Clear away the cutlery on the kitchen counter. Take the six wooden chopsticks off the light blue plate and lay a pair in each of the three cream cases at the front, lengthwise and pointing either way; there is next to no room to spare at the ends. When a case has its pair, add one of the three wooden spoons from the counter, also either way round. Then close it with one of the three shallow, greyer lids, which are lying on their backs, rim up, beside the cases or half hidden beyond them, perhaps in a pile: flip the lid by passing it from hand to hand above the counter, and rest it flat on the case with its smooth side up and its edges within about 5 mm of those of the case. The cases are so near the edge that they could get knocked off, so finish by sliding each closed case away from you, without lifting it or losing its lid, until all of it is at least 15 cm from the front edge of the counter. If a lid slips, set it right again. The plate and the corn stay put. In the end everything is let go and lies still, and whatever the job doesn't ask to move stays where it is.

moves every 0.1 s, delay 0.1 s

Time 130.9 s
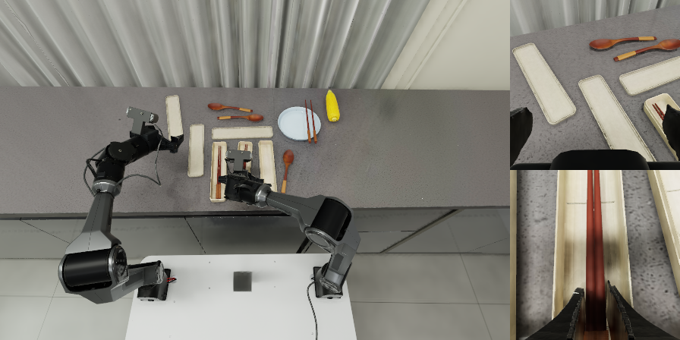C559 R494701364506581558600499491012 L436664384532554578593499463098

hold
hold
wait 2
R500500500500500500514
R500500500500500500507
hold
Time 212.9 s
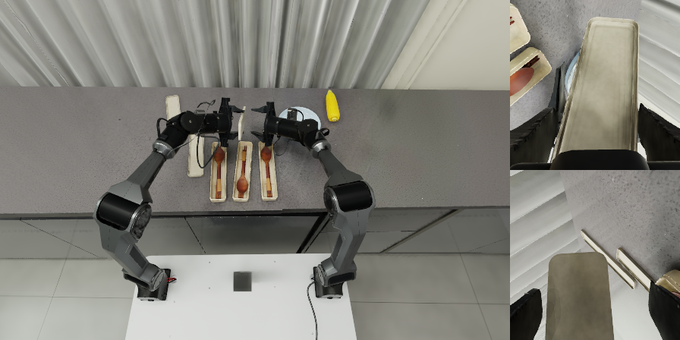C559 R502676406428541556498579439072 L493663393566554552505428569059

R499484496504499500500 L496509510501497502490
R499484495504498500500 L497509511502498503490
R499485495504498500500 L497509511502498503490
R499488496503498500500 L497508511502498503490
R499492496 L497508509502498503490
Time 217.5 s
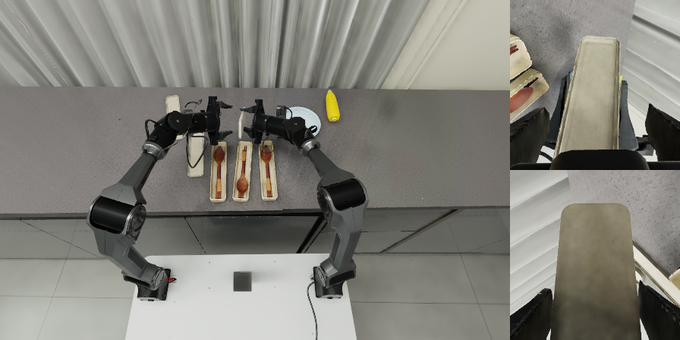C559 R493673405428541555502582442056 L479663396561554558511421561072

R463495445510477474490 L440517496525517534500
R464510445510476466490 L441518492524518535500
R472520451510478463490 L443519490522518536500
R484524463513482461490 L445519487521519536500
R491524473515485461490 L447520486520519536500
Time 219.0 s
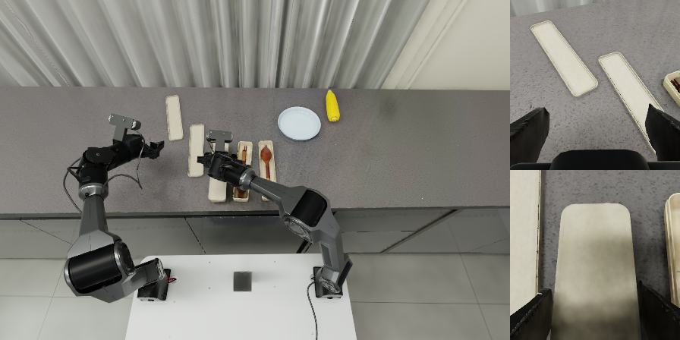C559 R473697380490577563599514499056 L423668378529559575592503462072

R499495508508497496490 L500518498495503499500
R499493507508497497490 L501518499495502497500
R499493507507497496490 L502518499494502496500
R499493507507496496490 L502518499494502497500
R500494506506497497490 L501516500495501497500
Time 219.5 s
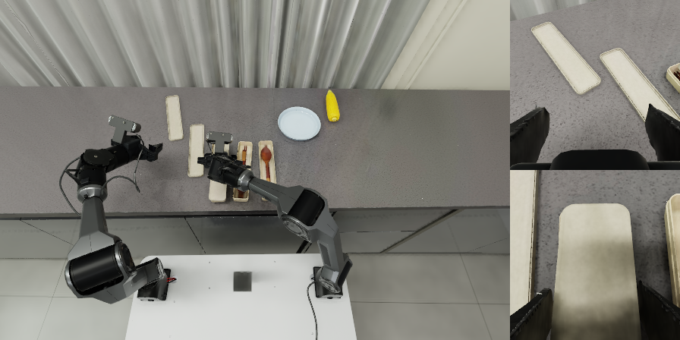C559 R474697381491576565599513499056 L423669377530560574592503460072

R500495505505497497490 L500513501496501498500
R500497503503498498490 L500508501
R501498502 L500504500
hold
hold
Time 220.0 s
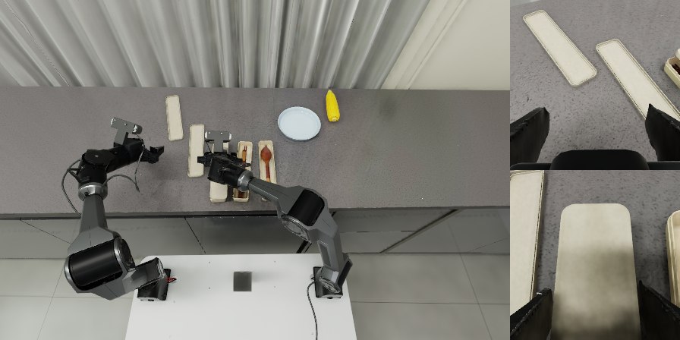C559 R473695382490573567599511502056 L423673378532562572591500459072

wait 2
R500502500
R500504501
R500508501
R499510501
R499508501
R500506500
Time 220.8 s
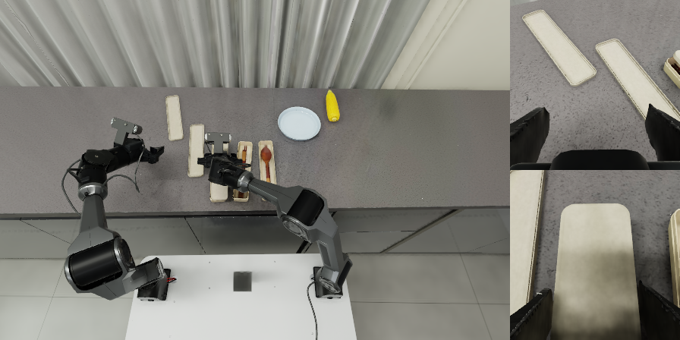C559 R473698382490573567599510504056 L423673378532562572591500459072

R498503500
R495502499
R495501500500501500490
R495500501
R497500501500501499490
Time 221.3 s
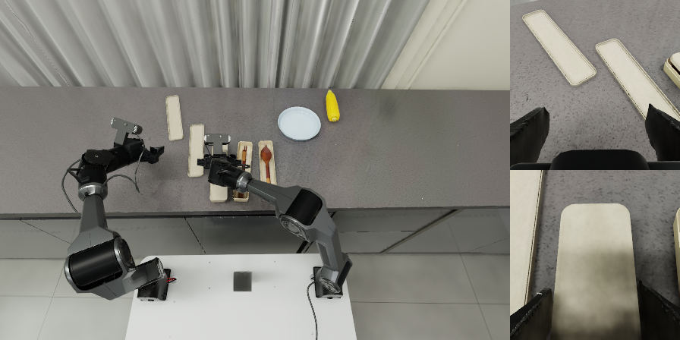C559 R472699382490573567599510504056 L423673378532562572591500459072

R498500501500502498490
R499500501500502497490
R499500500500502497490
R499501500500502495490
R499502500500501494490
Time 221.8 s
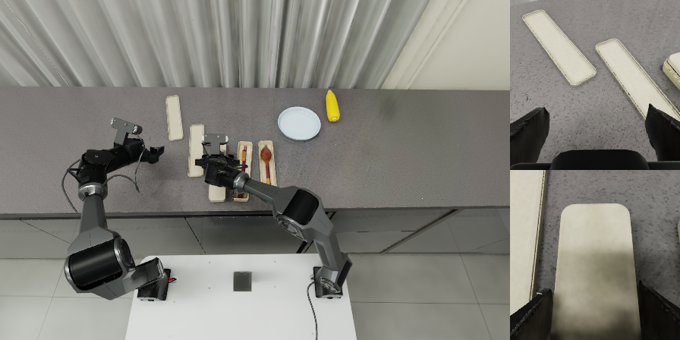C559 R471699382492573568600508503056 L423673378532562572591500459072

R500502501500501495490
R501501501500501497490
hold
hold
hold
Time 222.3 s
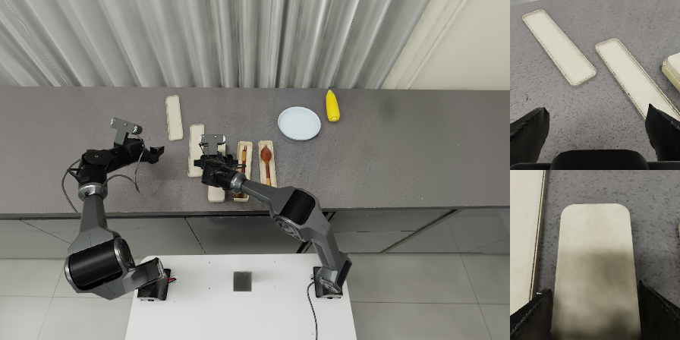C559 R471699382495573568600504503056 L423673378532562572591500459072

hold
hold
hold
hold
hold
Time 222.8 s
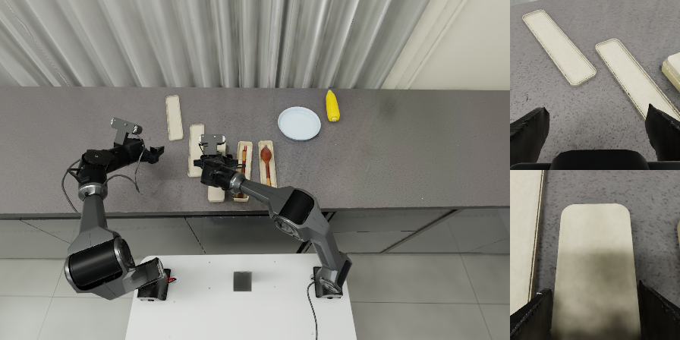C559 R471699383496573568600503503056 L423673378532562572591500459072

R500500500500500500519
R500500500500500500519
R500494499500500500513 L512506505492500497500
R501485500 L523514510483500495500
R501473500 L534520516474497496500
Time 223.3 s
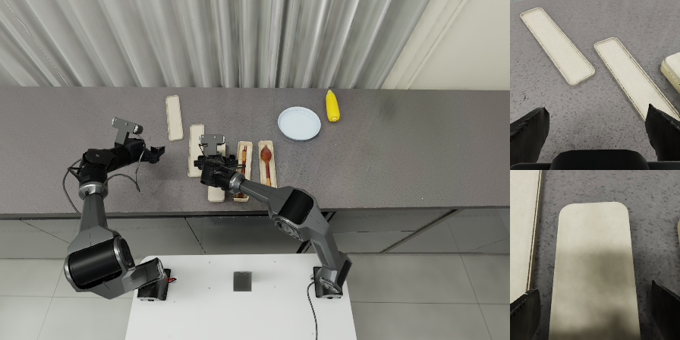C559 R471699383497573568600502502074 L426675379534566567591494459072

R500464499 L539524518469494499500
R523466501492505507500 L538523521470487504500
R547471504485510512500 L535522523473482509500
R567483504477515519500 L533516527481476513500
R576494502471518523500 L532510531489472516500
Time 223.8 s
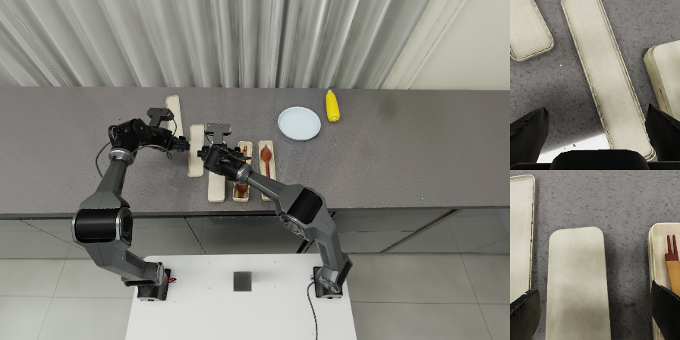C559 R482688384496581559599511492074 L444686387524590537596483479072

R569499495470517528500 L523509527494476516500
R558498490471515533500 L514509522497481514500
R545490489477514538500 L502507514499489511500
R536483491481514542500 L495504510501494508500
R529474497487515545500 L491495507503498507500
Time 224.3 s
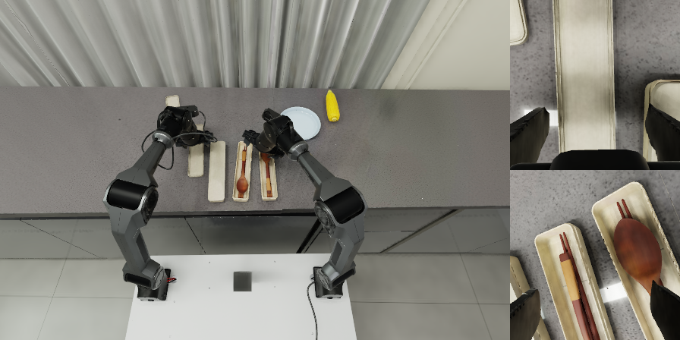C559 R511686383473591530583538459074 L453697393505596526600494504072

R525467502492516547500 L491489506505500506500
R525459510498517548500 L491484506506501506500
R528454516502518548500 L491483505507501506500
R534452523506521547500 L491484505507501506500
R540452527509522546500 L491484505507501506500
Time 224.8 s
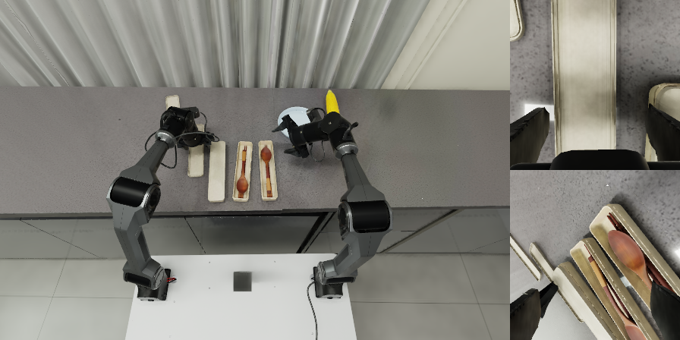C559 R528673386437568538540570441074 L453698394503597525600496504072

R535465527507520539500 L492485505506500505500
R530476526505516532500 L494487504505500503500
R514485518503510523500 L497491503504500501500
R504489513502506517500 L499495502
R498491510502503514500 L500498502
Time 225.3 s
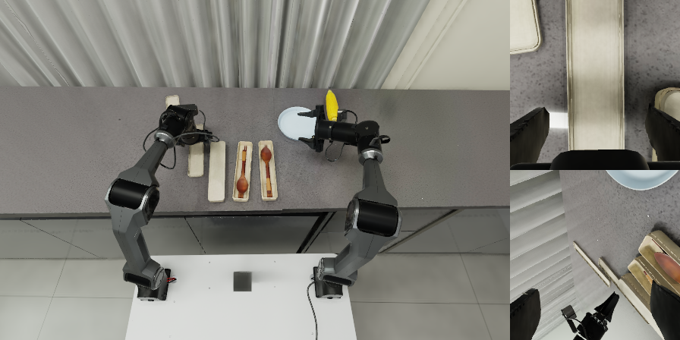C559 R540667393431548554509580441074 L451694395500595530600499504072

R496490509502503513500
R496491509501503513500
R497491509501503513500
R497490508501503511500
R497489506502502509500
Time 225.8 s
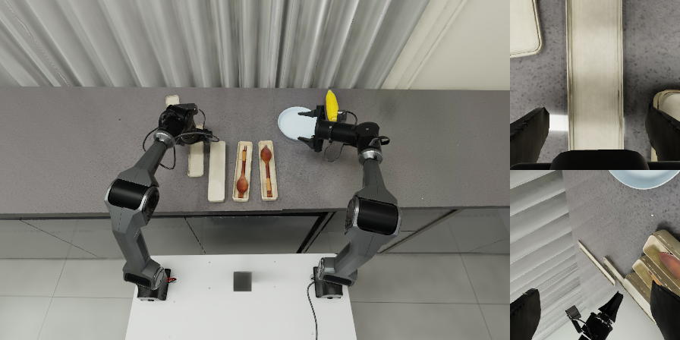C559 R540668394429544555504580441074 L451694395500595531600499503072

R497489504502501507500
R497491502501501506500
R498494501500500504500
R498497500
R499498499
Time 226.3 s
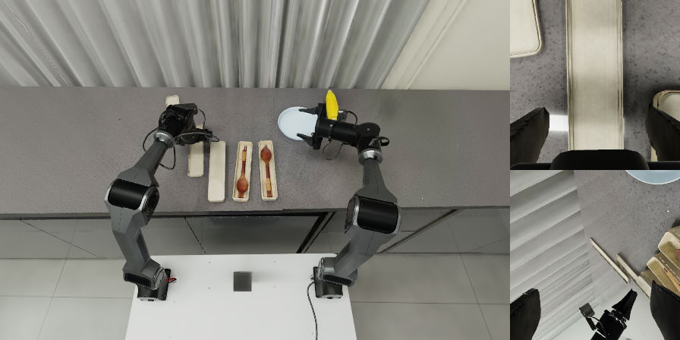C559 R539665395428539557498581442074 L451694395500595531600499503072

R499498499
R499498499
R499498499
hold
hold
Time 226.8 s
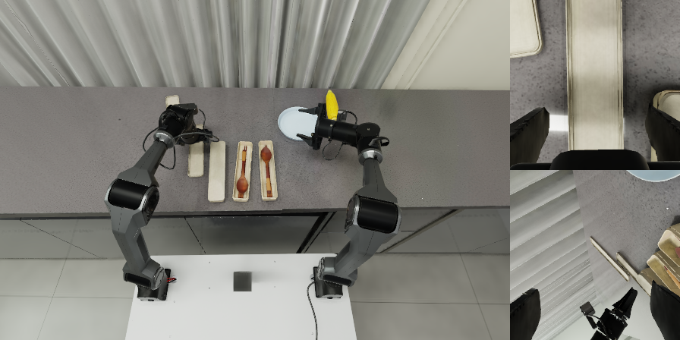C559 R539665395427539556498581441074 L451694395500595531600499503072

hold
hold
hold
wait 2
L498511500
L497522500499500501500
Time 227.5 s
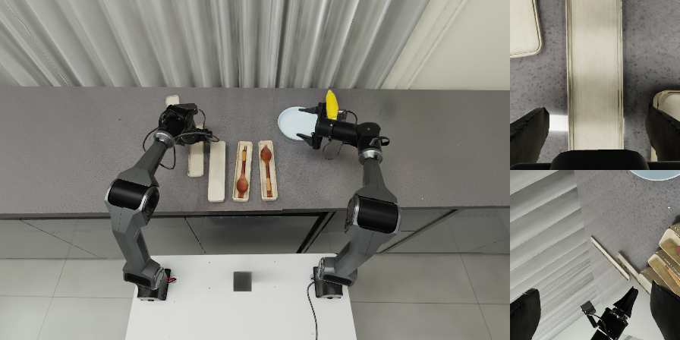C559 R539665395427539556498581441074 L451694395500595531600499503072

L497527500
L498526500
L498523501
L498521501
L498514500
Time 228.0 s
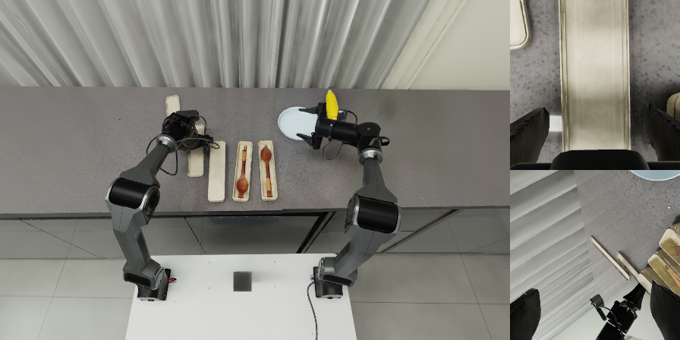C559 R539665395427539557498581441074 L451703395500595531600499503072

L498509500
L498505500
L498505499
L498505499499499501488
L497504499499499501488
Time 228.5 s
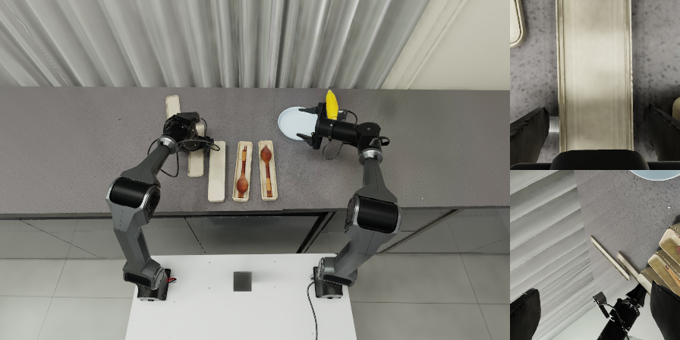C559 R539665395427539557498581441074 L451704395500595531600499503067

L498504499499499500493
L499502500
hold
hold
L500500500500500500493
L500500500500500500493
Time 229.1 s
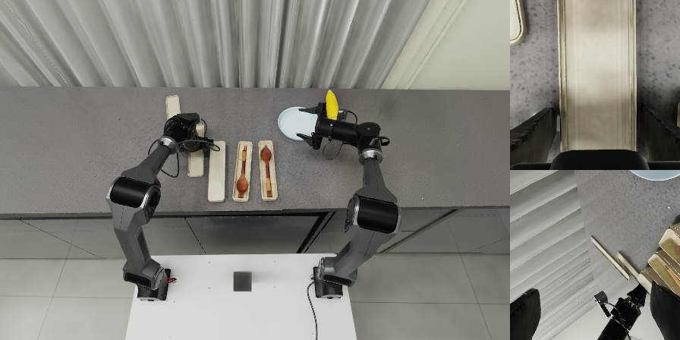C559 R539665395427539557498581441074 L450705395499595530600500503057

hold
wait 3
L500500500500500500489
L500500500500500500489
L500500500500500500490
hold
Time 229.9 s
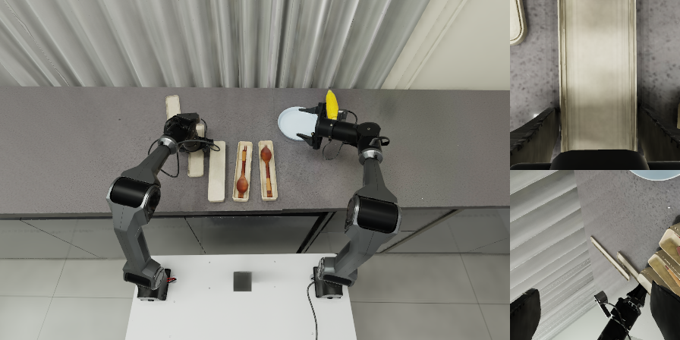C559 R539665395427539557498581441074 L450705395499595530600500503056

hold
L500489499
L500477499
L500469499
L500465499
L500473498
L500482498
L501488498
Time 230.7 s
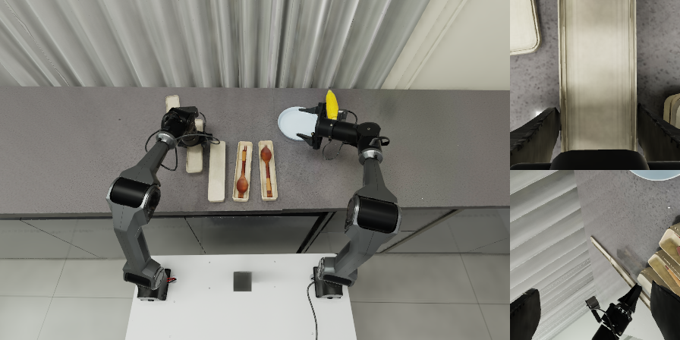C559 R539665395427539557498581441074 L450697395498596529600501504056

L501489499
L501489499
L501490499
L501491499
L501494499
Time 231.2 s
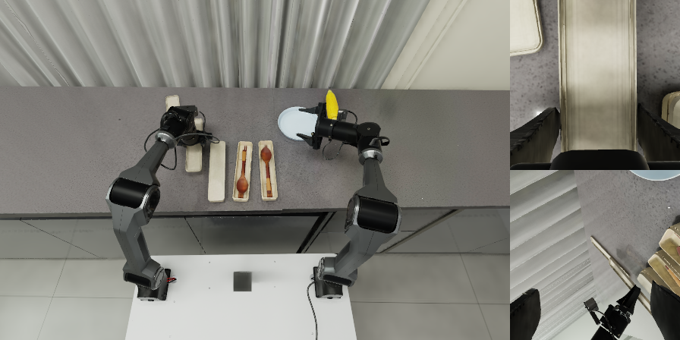C559 R539665395427539557498581441074 L450696395498596529600501504056

L500497500
hold
hold
hold
L508487495501500494490
L515474490503500488490
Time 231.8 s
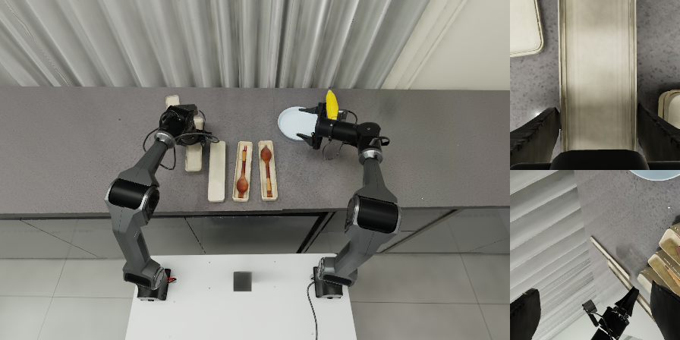C559 R539665395427539557498581441074 L451694395499595530600500503056

L533466481501498475490
L547464476498497465490
R486503506 L556469474492497459490
R472505513 L560474474489498456490
R451508520 L559475478486498456490
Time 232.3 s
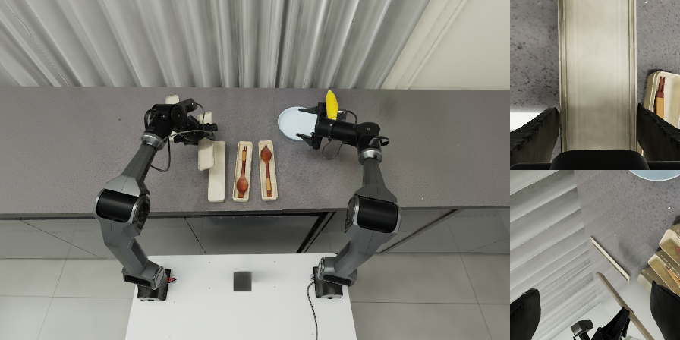C559 R536666396427540556499581441074 L467679387538588529590458509056

R436509525 L558472482485497455490
R429507522 L553468489484496454490
R429506519501503502500 L549465493483495454490
R442503512501503501500 L542464502483494454490
R456500509502503501500 L536465510481493454490
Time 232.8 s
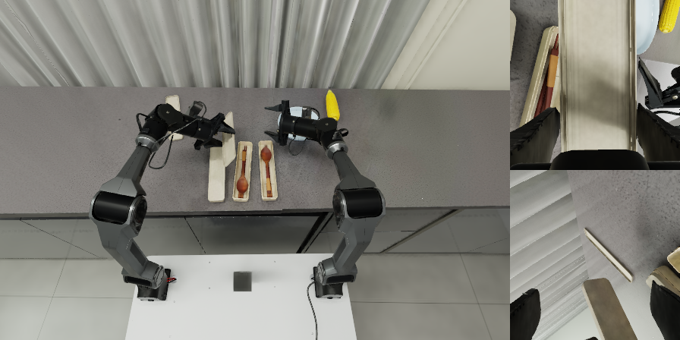C559 R508672403426540554500580440074 L486666382579558520554419524056

R477497505502503500500 L527474522479491454490
R491494503502502500500 L519481530477490455490
R499492502502502500500 L511496531479491465490
R501491502503502500500 L507507528481493473490
R501491501503502499500 L504506516487496482490
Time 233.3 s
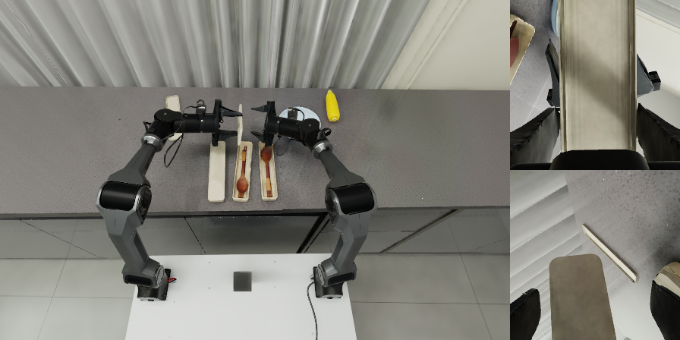C559 R502673404427540555498579439074 L492663393594525524511413548056

R501492501503501499500 L504501507492499487490
R500492500503501499500 L503494501495500490490
R500493499 L503491498497501491490
R500494499 L503491498497501491490
R500496499 L503491498496501491490
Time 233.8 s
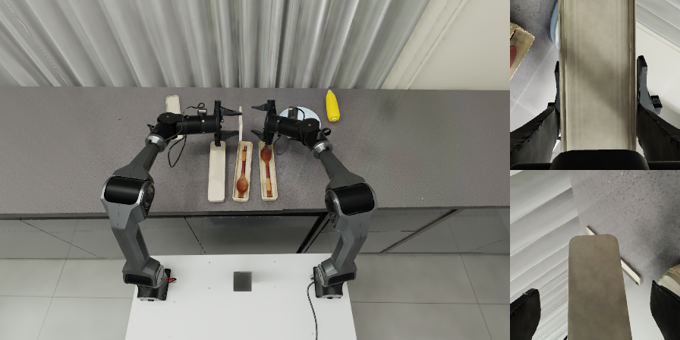C559 R502672405428539557497580441074 L493666395594522526506415552056

L503492498497501492490
L503494498497502494490
L502496498498501496490
L501497498
L500498499
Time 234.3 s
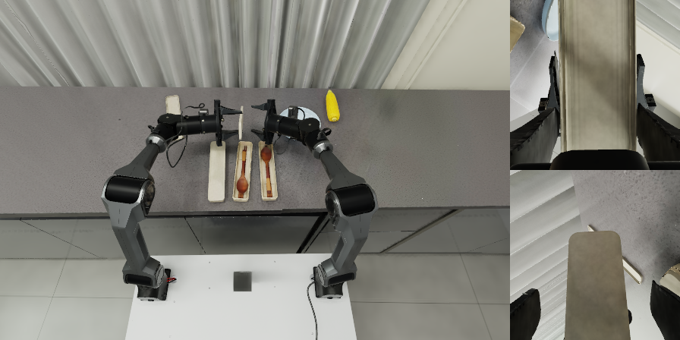C559 R502671405428539557498581441074 L493664395595517525501416555056

hold
hold
hold
R490500501501498500500
R481500503
R474501503500498500492
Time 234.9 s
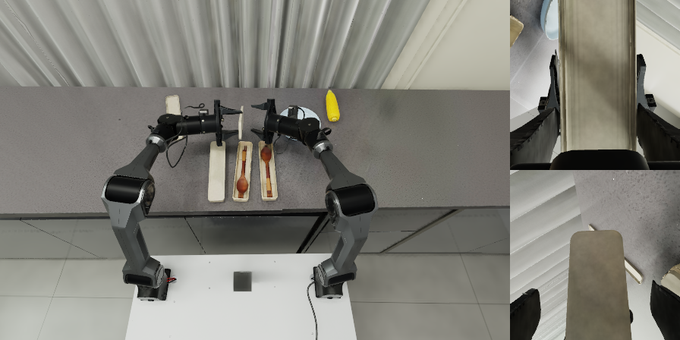C559 R500669405427538556499582443074 L493664395596517525500416555056

R471506503499499500492
R481508503498500500490
R491508503498501500494
R497507502498501500490 L502499499
R501506503498502500492 L502499499
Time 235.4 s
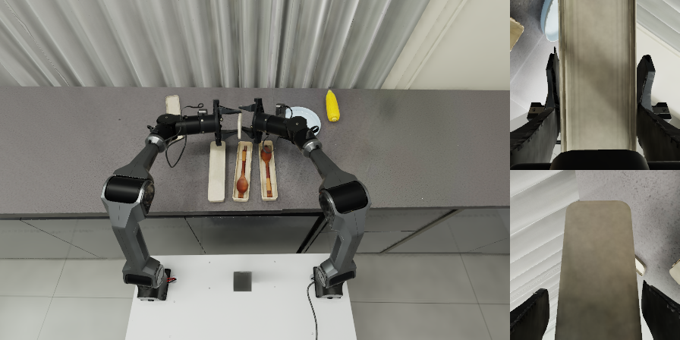C559 R492670404425538555501583444058 L493664395595516525500416555056

R502505503498501500488 L502499499
R502505503498501500489 L502499498
R502505503498501500490 L502499499
R502504503499501500490 L502499499
R502504503 L502499499
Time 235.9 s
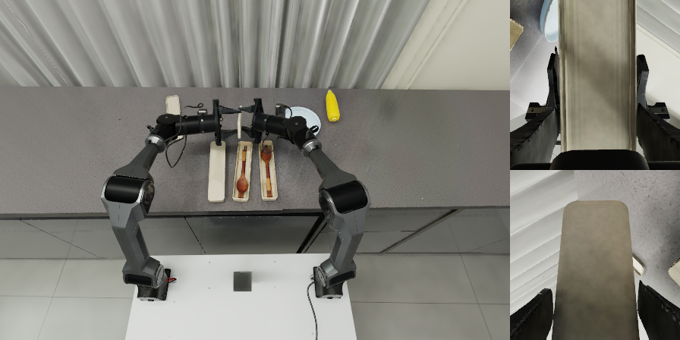C559 R492670404425538554501582443056 L492664395595516526500417555056

R502504503 L502499498
R502503502 L502499498
R502503502 L502499498
R502503502 L502499498
R502503502 L502499498
R502502502 L501499498
R502502501 L501499498
R502502501 L501499498
R501502501 L501499498
R501502501 L501499498
R501501501 L501499498
R501501501 L501499498
L501499498
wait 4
L501499499501501499517
L501499499501501499517
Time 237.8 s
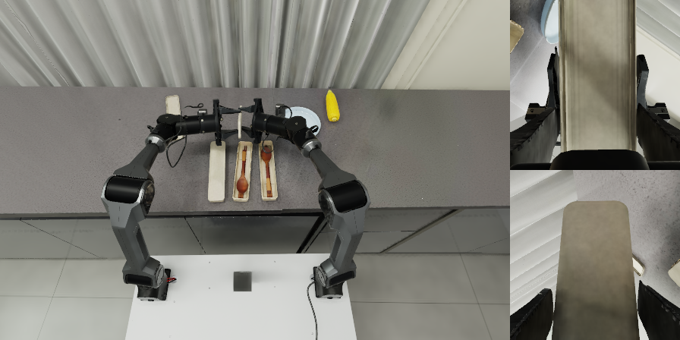C559 R492671405426539555501582443056 L493664395595517526500417555060

L483500500500497500512
R494493493 L459502508499489500500
R488480479504494498490 L457507512506491512500
R486471469506491495490 L465511514514497523500
R483479452508486483490 L469523520517501534500
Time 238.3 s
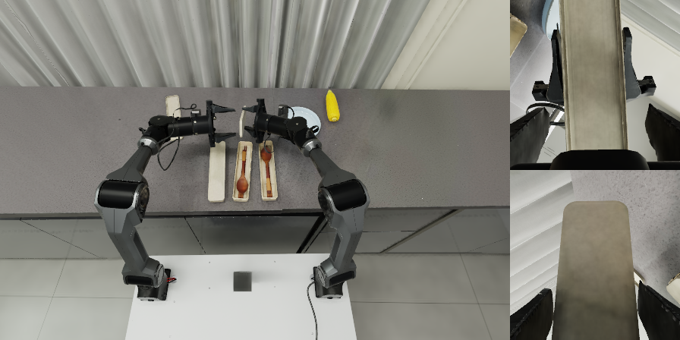C559 R494671405428540557502583444056 L486663393594522527506413549072

R480492438509482473490 L468533526518502540500
R485512438508482464490 L457542537516499543500
R494524444508484460490 L449549547515496544500
R506529460510488458490 L438548556515492544500
R515530471513491458490 L430543561517490544500
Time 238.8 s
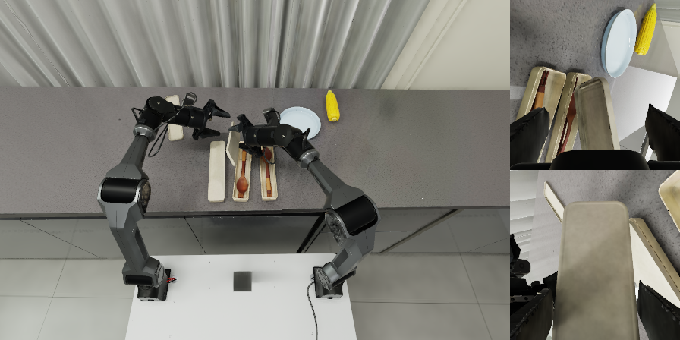C559 R488673381439566543551575459056 L475674399574563524559422523072

R520526485517493458490 L421534565518488544500
R522522494520494459490 L416527567520487544500
R519516505523495460490 L410518568520486544500
R516512512526494461490 L407511567521486544500
R507518518526492463490 L405506564521486543500
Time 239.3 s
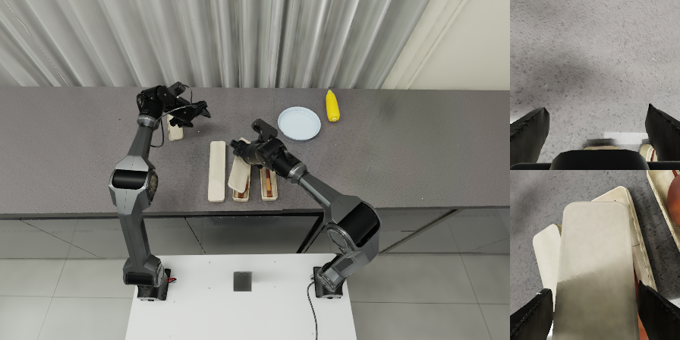C559 R496682375475580555588543478056 L450685417530587540591462514072

R500528521523491463490 L405502560520487543500
R496535519516492471490 L423510550515489533500
R496534515511493480490 L440518541512492524500
R498520511508495489490 L458510530510494515500
R497507509507496493490 L468498527512495511500
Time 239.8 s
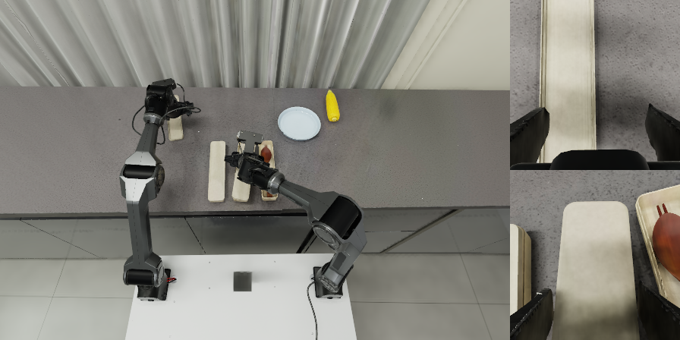C559 R496695379495575566598516489056 L432696427498591542598494518072

R497499507506496495490 L472487525514496509500
R497497507506496495490 L473481525515496509500
R498497507506496495490 L473480525515496508500
R498497507506496495490 L474480525516496508500
R499497506505496496490 L477483523514497507500
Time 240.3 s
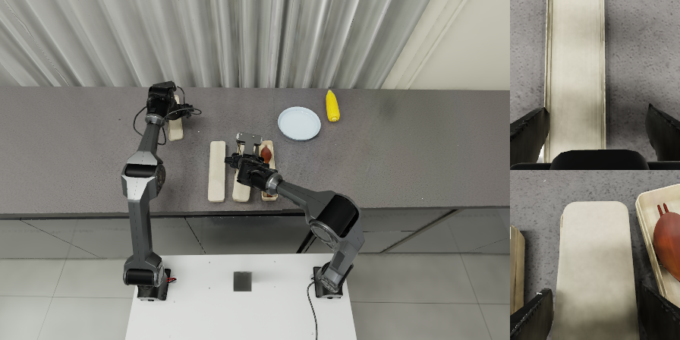C559 R496695379496574567598515489056 L430697428495590543598496519072

R499498505504497496490 L482486519512498506500
R500499503502498497490 L489489514509499505500
L495492511507500503500
L499494507505501501500
L501497503
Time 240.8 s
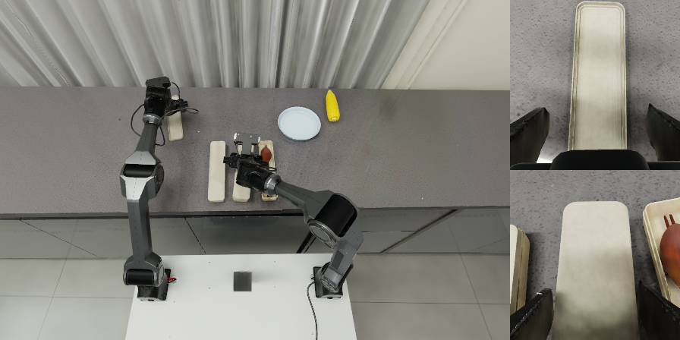C559 R495695380496572569599512493056 L425694433489585552598500521072

L501498501
L501497500
L500496500
L501497500
hold
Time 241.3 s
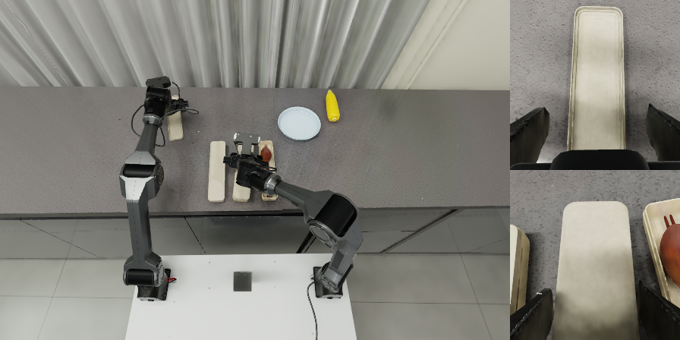C559 R495695381496572569599512493056 L425694433489584553598499521072

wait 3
R501502501
R501504502
R500507501
R500510501
R500509501
R500507501
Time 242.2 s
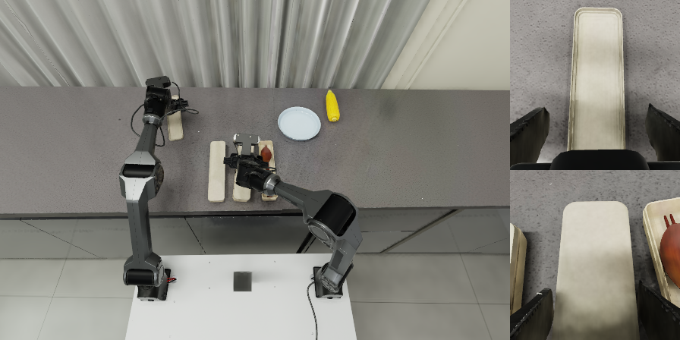C559 R496696381497572569599511494056 L425694433489584553598500521072

R498504500
R496503500
R495503500
R495502500
R495500501500500500490
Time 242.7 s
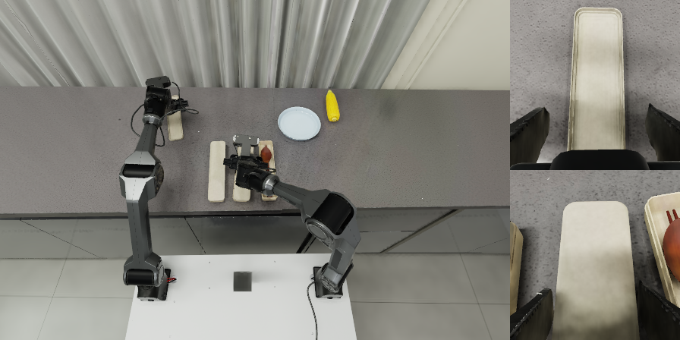C559 R495698381497572569599510494056 L425694433489584553598500521072

R496499501500500499490
R497500501500500498490
R498500501500501498490
R498501501499501496490
R498502501499501495490
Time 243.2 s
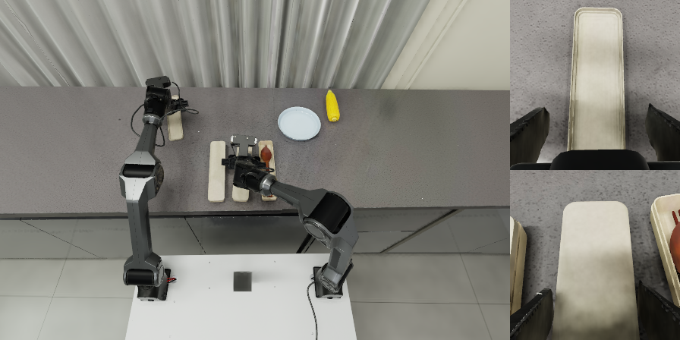C559 R494698381499572569600508494056 L425694433489584553598500521072

R499502500500501496490
hold
hold
hold
hold
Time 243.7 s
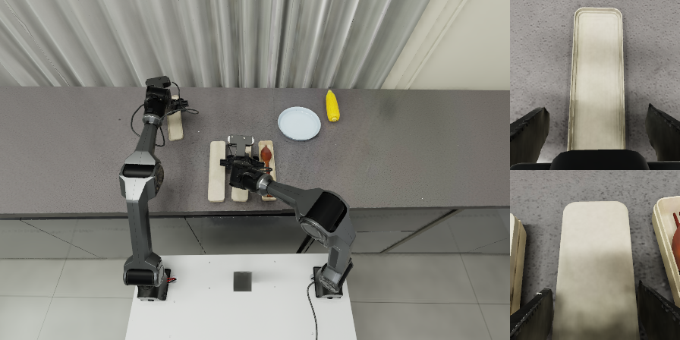C559 R493698381501572569600504494056 L425694433489584553598500521072

R500501501500501500519 L501510500
R500500501500501500519 L502520501499500500500
R500493500500500500513 L502525501
R501485500 L501524501
R501473500 L499522501
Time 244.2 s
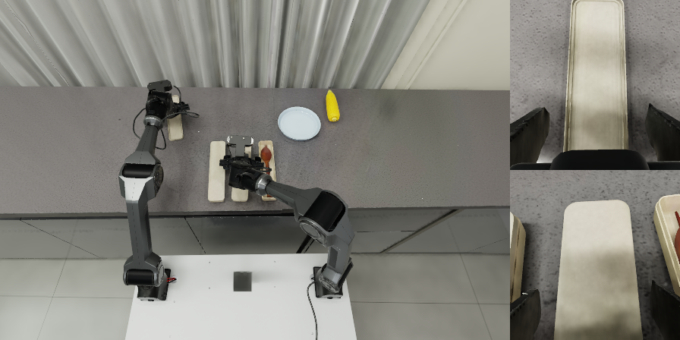C559 R493698382502572569600504494074 L425700433490585552598499520072

R501464499 L499518501
R522467497493507508500 L499511501
R544474496485513515500 L498505501
R556489492477518521500 L498502500
R556498490474519525500 L498502500
